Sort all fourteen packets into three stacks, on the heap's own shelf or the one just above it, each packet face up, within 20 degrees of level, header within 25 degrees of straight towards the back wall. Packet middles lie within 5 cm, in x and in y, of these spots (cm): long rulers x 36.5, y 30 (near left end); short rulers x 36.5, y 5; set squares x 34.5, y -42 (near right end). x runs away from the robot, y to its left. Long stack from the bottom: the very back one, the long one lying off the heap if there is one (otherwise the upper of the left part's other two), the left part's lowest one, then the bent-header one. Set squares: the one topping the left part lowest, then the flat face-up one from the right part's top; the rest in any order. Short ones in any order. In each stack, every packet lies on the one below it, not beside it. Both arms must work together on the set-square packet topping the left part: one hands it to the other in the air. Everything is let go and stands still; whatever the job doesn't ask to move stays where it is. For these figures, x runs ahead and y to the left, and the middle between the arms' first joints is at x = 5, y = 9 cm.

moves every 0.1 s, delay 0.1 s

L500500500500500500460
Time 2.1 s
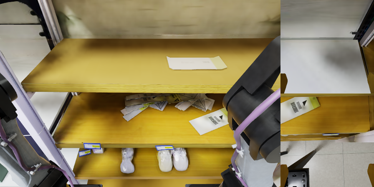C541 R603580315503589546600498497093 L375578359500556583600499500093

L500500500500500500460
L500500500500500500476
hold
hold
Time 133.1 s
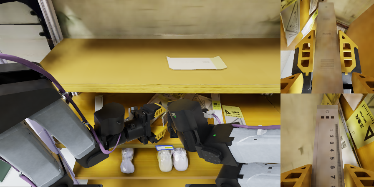C541 R526608351489539592506592462034 L518602336588511547491408539055

R501502499
R501502499
R501502499
R501502499
R505500496 L491504504
R510499494 L483506509
R523503497499498491490 L482505508506500504538
R535512500498497482490 L486503501513501509538
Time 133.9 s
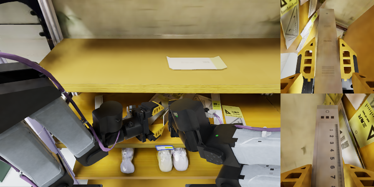C541 R527606351489536593504593464034 L516602339587512549491408538064

R541522500497494473490 L491500495519502512520
R536525498495490469490 L491499496522501514500
R530521497495487469490 L489506496522499516500
R527517498495486469490 L487512497521498518500
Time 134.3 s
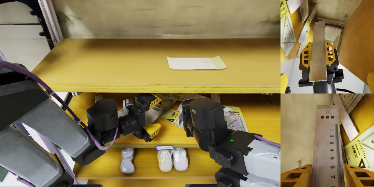C541 R542608353500536593520592465034 L514599339587508549498402520093

R526515497495486468490 L486514499521497519500
R525514497495485468490 L485512501522496519500
R523511497495485469490 L485512502523495519500
R522509497494485470490 L485514502523495520500
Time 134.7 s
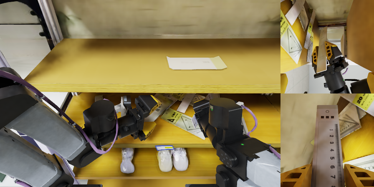C541 R556609353508536593544582464034 L512599339585509551512401498093

R519506498495484470490 L485515504522495521500
R518505498495484471490 L486513505522495521500
R518503500496484471490 L486513506522495521500
R517502501496483471490 L486516507520495522500
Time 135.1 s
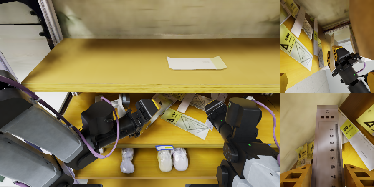C541 R568609353516537592566565462034 L509600340583510555528407475093

R517501503496483472490 L485518508519495523500
R518498505498483472490 L485518509519495524500
R521494505500482472490 L484518510519494524500
R524491505502482471490 L485518509519494524500
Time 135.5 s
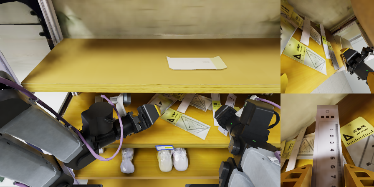C541 R579614351520543588581544460034 L507602342580513559544421458093

R524491506502482472490 L484518509518494524500
R521490508501481473490 L484519509518494524500
R517490513500480475490 L483520508518494525500
R517489518499481477490 L483520507517494525500
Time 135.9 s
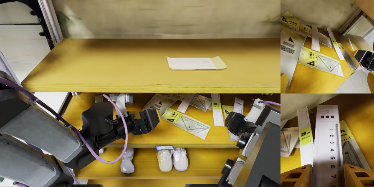C541 R589620349521548585590525463034 L505603344575515564559441445093

R514488521499483480490 L483522507516494526500
R512490521499485484490 L484524508516494527500
R508493518499487487490 L487529510513495529500
R506496516498489490490 L489531512511496530500
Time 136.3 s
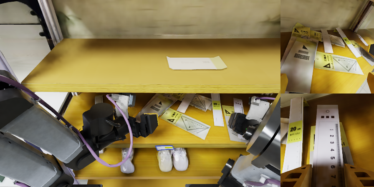C541 R593622352519553583595511472034 L503604346570517569569462439093

R503496514499491492490 L494532519507498530500
R503496513500492494490 L499534524503499530500
R501495511501494495490 L499527521500499523500
R501492509502495496490 L496529517496499520500
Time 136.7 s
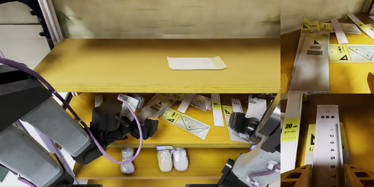C541 R595624354516556581597504477034 L503612351564530571576489436093

R501490508503496496490 L495531514493500518500
R502489508504496496490 L496528512493500514500
R502495507502497497490 L496527509492500512500
R501500507500497498490 L497526505491501510500
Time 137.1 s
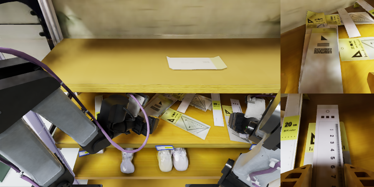C541 R595625355516557581598503478034 L503616356558539571578499437093

R501501506499497499490 L498522503492501508500
R501503505499497499490 L499519503492502507500
R501504504499498499490 L498519502493502506500
R500506503498498499490 L498518503493502506500
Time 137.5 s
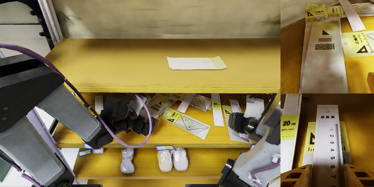C541 R595626356515559580598502480034 L503619358556545569577501437093

R500503504 L498518501493501505500
R501501504 L498515500494501504500
R502501505 L498513499495501503500
R501502504 L498512499495501503500
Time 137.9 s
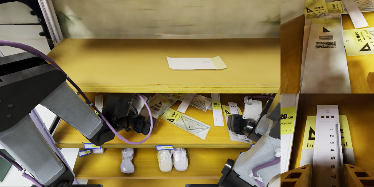C541 R595629355515561578598502480034 L503620359555548568577501436093

R501503504 L498511499496500502500
R500500503 L498511499496500502500
R499500502 L498509499497500502500
R498500501 L499505500
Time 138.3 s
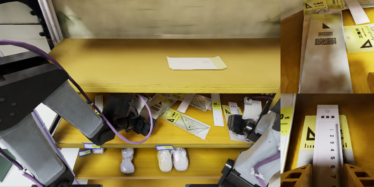C541 R596630356516560578598501480034 L503622359555551566577501436093

R497501500
R497501500
R497501500
R497501500
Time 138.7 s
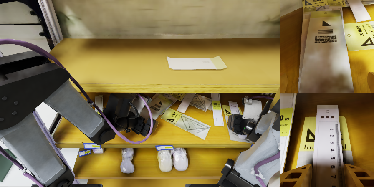C541 R596629357516560579598501480034 L503623359555552566577501436093

R497501500
R497501499
R497501499
R497501499
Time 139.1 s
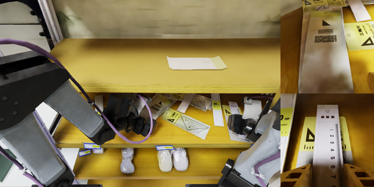C541 R596629357516559579598500480034 L503623359555552566577501436093

R497501499
R497501500
hold
hold
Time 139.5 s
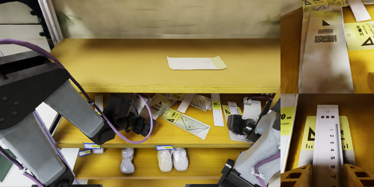C541 R595630356515559579598501481034 L503623359555552566577501436093

hold
R500501500500500501514 L503500505
R500501500500500501512 L507501509499500499500
R500493500503500500509 L509503512
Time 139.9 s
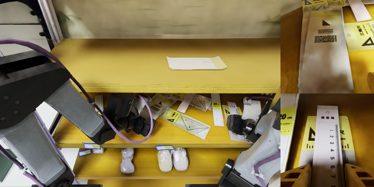C541 R595630357514559579598501482041 L503623359554553565577501436093

R501485499505501500500 L509505512499500498500
R500486499505501499500 L506504507
R501481500507501499500 L504502504501500497500
R501483499507501500500 L504498503502500496500
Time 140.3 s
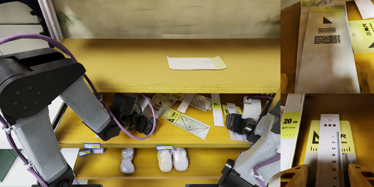C541 R594627357514556581599500483045 L504627362553556564577500436093

R502481499507501500500 L504498503503500496500
R503484500506502500500 L504496503503500496500
R503485500506502500500 L504495503503500496500
R502487499506502500500 L503494502503500496500
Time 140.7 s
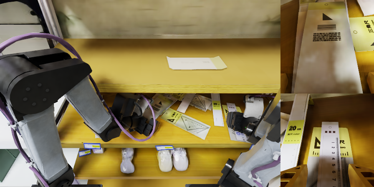C541 R594624357514552584599501483045 L505629362553556564577500436093

R503485499507502500500 L503495502503500496500
R503482500508502499500 L503496501502500496500
R504481500508502499500 L502497501502500496500
R503484500506501499500 L502496501502500496500
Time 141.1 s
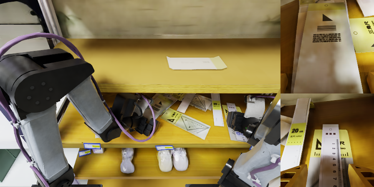C541 R594622356514549586599502483045 L505629363554555564577500436093

R504487501504501499500 L502496501502500497500
R503491501503501499500 L502495500502500497500
R504492500503502500500 L501495500502500497500
R504492500502502500500 L501495500502500497500
